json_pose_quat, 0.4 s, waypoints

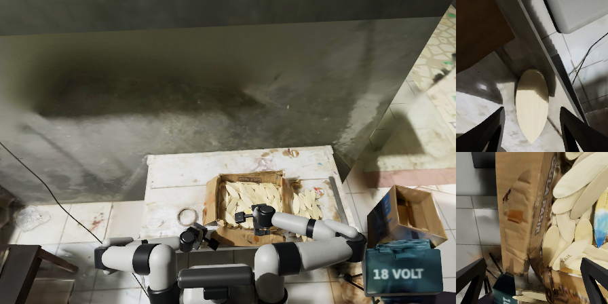R 292 -172 145, -3 1 -100, 100 0 -3, 89. L 276 122 22, 6 10 -99, -88 48 0, 51. Camera -128 -41 1332, 57 -1 -82, -4 -100 -2
{"right": {"position": [0.292, -0.172, 0.145], "rotation": [0.014, -0.706, -0.708, 0.007], "gripper": 0.089}, "left": {"position": [0.276, 0.122, 0.022], "rotation": [0.051, -0.510, 0.858, 0.029], "gripper": 0.051}}

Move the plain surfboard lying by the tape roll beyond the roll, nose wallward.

{"right": {"position": [0.291, -0.170, 0.145]}, "left": {"position": [0.276, 0.120, 0.011], "rotation": [0.047, -0.508, 0.860, 0.025], "gripper": 0.052}}
